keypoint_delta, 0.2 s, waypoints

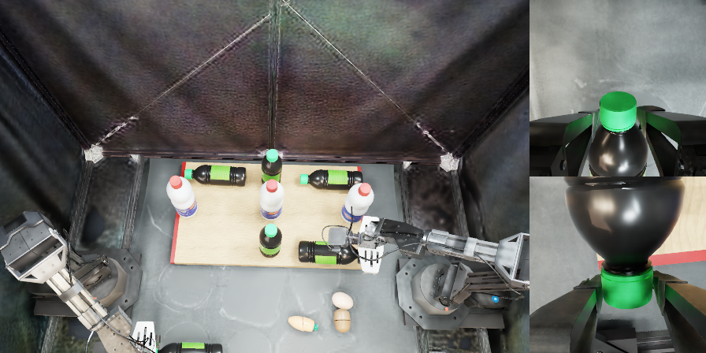R 278 1155 294, -1 100 0, 11 0 99, 31. L -283 1174 33, -1 100 3, 1 -3 100, 31. Camera 1238, 0 91 42, 100 0 0

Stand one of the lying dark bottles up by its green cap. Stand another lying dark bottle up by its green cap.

R472446504500499507500499493 L530442499500501490501499502
